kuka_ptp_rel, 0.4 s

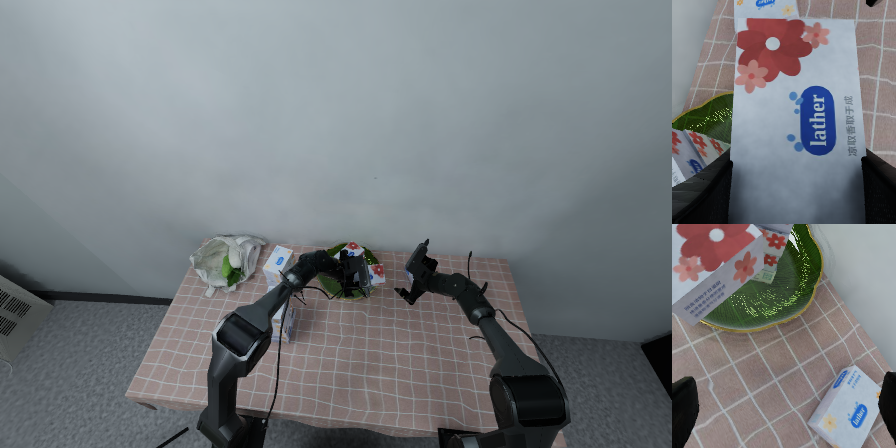R joints 6 94 -66 38 33 -82, 417 -170 182, 54 39 -75, 79 -53 29, 99. L joints -26 114 -92 -39 43 80, 412 -20 173, 28 -59 -76, -96 -17 -23, 54. Camera -43 29 962, 65 4 -76, 7 -100 1

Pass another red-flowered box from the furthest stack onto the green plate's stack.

R: PTP_REL {A1 -3.60, A2 5.94, A3 -1.42, A4 -1.35, A5 -4.58, A6 12.53}
R: GRIP(99.8)
L: PTP_REL {A1 -0.61, A2 -1.50, A3 -0.18, A4 8.66, A5 -1.88, A6 -22.16}
L: GRIP(13.7)
